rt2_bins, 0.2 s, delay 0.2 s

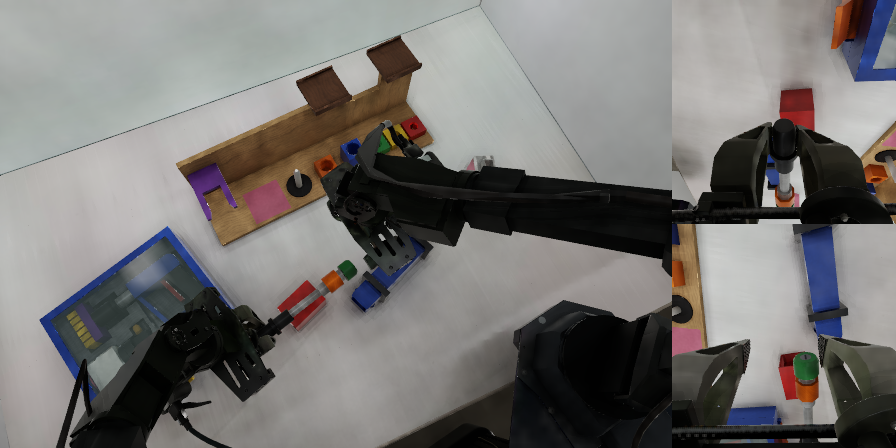R 313 -119 165, 8 -5 -100, -100 -4 -7, 56. L 271 75 114, 0 -37 -93, 99 11 -4, 20. Camera 153 15 763, 31 -17 -94, -51 -86 -1

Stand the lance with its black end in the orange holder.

0 132 132 135 130 128 125 43 135 124 132 128 127 123 255
